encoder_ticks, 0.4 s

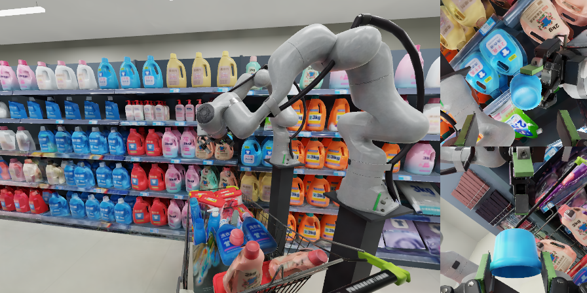R joints -4 19 -18 -131 73 78 -106, 459 -179 1231, 2 100 -5, 69 -5 -72, 53. L joints 4 28 -20 -102 -55 100 -13, 505 -82 1248, -43 -80 -41, 57 -59 57, 81. Camera 734 706 1394, -24 -94 -23, -97 25 0
1999,2268,1846,557,2884,2940,846,53,2089,2368,1815,882,1417,3184,1900,81

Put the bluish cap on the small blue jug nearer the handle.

1999,2268,1846,557,2884,2940,846,14,2098,2367,1804,881,1383,3165,1912,80
